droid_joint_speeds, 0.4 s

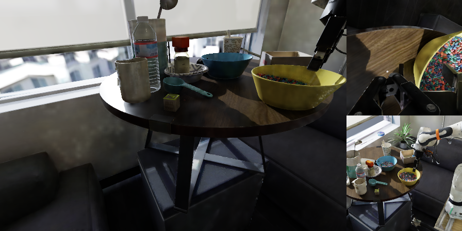R joints 7 -30 -23 -150 14 118 -30, 368 -20 61, 3 42 -91, -19 89 41, 66. Camera 232 497 177, 72 -50 -48, -59 -81 -4

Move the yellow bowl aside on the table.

[-0.03, 0.01, 0.04, -0.01, 0.00, 0.03, -0.01, 0.93]
